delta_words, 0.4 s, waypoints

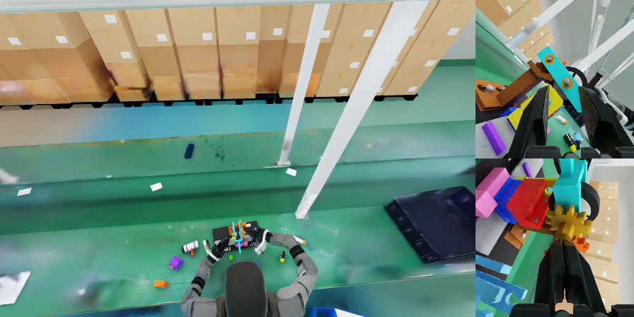R 43 1015 383, -87 34 35, -32 -94 11, 0. L -67 1024 356, 64 -31 70, 26 -77 -58, 29. Camera 1129, -1 75 66, 100 1 0

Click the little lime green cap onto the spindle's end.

R right 0 L left 14 up 14 near 6 tipaway 1 cw 7 tipleft 5 close 29
